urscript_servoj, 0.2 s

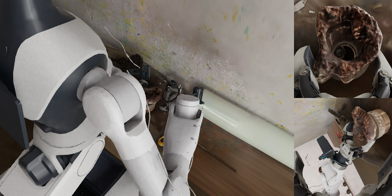R joints -102 -45 75 -113 33 30 25, 385 -120 190, 50 70 -51, -45 -29 -85, 126. L joints 83 -71 -41 -87 71 -6 -28, 389 -2 71, 49 -57 -66, -75 -66 0, 96. Camera -308 -610 1114, 50 43 -75, 66 -75 0
servoj([-1.7761, -0.7929, 1.3049, -1.9720, 0.5683, 0.5312, 0.4450]) # right
rq_move(1) # right
servoj([1.4413, -1.2385, -0.7114, -1.5106, 1.2393, -0.0969, -0.4822]) # left
rq_move(62) # left

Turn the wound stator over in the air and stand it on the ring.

rq_move(0) # right
servoj([1.4409, -1.2393, -0.7093, -1.5035, 1.2405, -0.0974, -0.4836]) # left
rq_move(145) # left
